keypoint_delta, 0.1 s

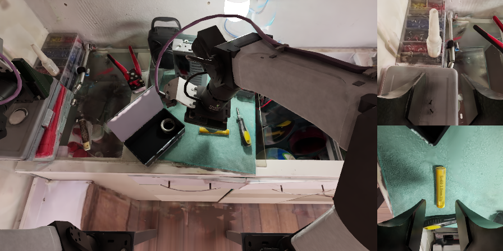R 51 498 245, -30 96 2, 10 1 99, 43. L -404 433 345, 2 32 95, 100 -3 0, 51. Camera 567, -2 90 43, 100 2 0

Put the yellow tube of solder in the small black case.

R500500500500500505499500496 L489488510495484504504480506
